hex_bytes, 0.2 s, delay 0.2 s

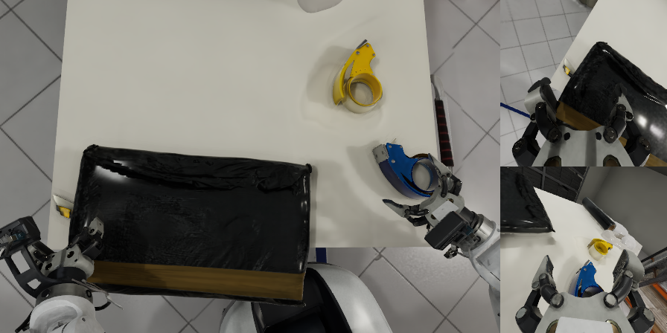R 355 737 119, -76 3 65, 55 -50 67, 115. L -259 721 20, -25 67 70, 86 -18 47, 99. Camera 864, 7 98 18, 100 -7 0

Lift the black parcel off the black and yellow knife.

8737357FD83E86C7410D08167B184387476A7823F9
